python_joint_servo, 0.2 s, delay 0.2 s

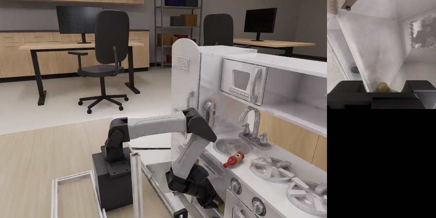R joints -15 175 56 82 -15 -85, 399 -107 28, 82 4 -58, 57 -24 79, 26. Camera -117 -695 734, 38 86 -35, 92 -40 0
arm.servo_j([-0.268, 3.062, 0.983, 1.439, -0.261, -1.490])
arm.gripper.move(0.026)

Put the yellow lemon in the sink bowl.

arm.servo_j([-0.267, 3.042, 0.981, 1.440, -0.269, -1.496])
arm.gripper.move(0.000)
